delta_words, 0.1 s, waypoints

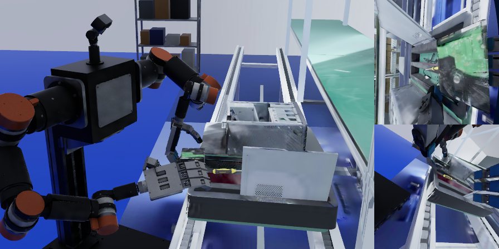R -48 712 1397, 5 62 78, -95 -20 22, 122, tips -101 -39 148, -151 -184 137, -123 -202 134, -93 -218 133. L 45 731 1690, 93 36 -5, -34 80 -50, 54, tips -102 61 138, -108 129 141, -80 143 138, -51 156 134. Base. Head 26 43. Camera 935, 0 34 94, 100 0 0

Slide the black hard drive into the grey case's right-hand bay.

R right 1 down 1 away 1 tipaway 0 open 3t500500500i500501500m500501500r500501500 L right 0 tipnear 1 close 1t500500500i500500500m500499500r500501500 B506492502 E498499
